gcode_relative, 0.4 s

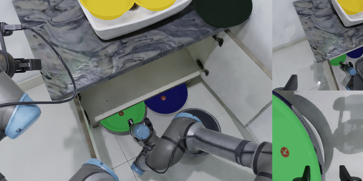R 528 56 -681, 34 13 -93, -87 -34 -36, 50. L 376 358 431, 49 -1 -87, -1 -100 1, 87. Camera -49 79 1160, 41 -3 -91, -8 -100 0

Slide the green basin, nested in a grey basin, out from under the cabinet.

T1 G91 G1 X-20.1 Y-8.2 Z1.6 A-0.9 B3.3 C0.0 S50.3
